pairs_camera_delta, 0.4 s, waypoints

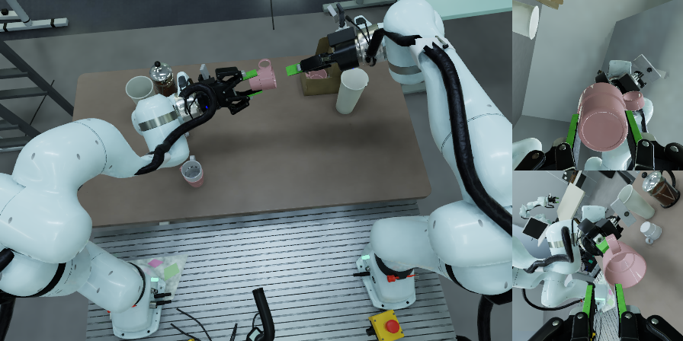R 94 -257 943, -92 20 33, 28 -24 93, 26. L -1 -240 997, 95 -32 -5, -26 -66 -70, 50. Camera 1131, -2 -40 -92

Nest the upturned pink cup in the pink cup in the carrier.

R: position x=+1 y=+2 z=+0 rotation rx=+0.3 ry=-1.8 rz=+0.8 grip=+1 | L: position x=+0 y=-2 z=-3 rotation rx=+0.2 ry=+1.0 rz=-1.5 grip=-40
